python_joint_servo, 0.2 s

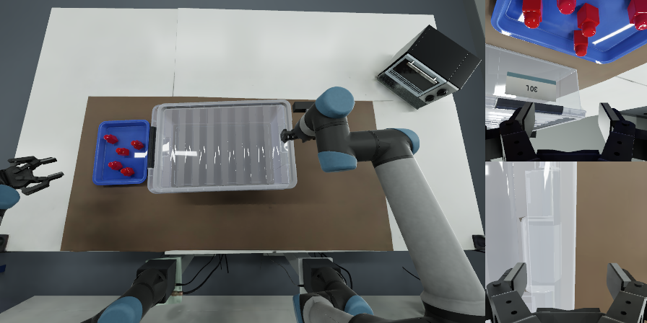R joints -175 -67 79 -102 -90 3, 633 -215 224, -1 1 -100, 3 -100 -1, 68. L joints -145 -71 98 -116 -145 -88, 516 686 238, 46 -69 -57, 83 56 -1, 55. Camera 434 7 863, 17 -2 -99, 0 -100 2
right.servo_j([-3.048, -1.169, 1.384, -1.780, -1.568, 0.059])
right.gripper.move(0.068)
left.servo_j([-2.525, -1.232, 1.719, -2.019, -2.537, -1.534])
left.gripper.move(0.055)

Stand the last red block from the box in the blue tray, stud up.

right.servo_j([-3.048, -1.176, 1.383, -1.779, -1.568, 0.059])
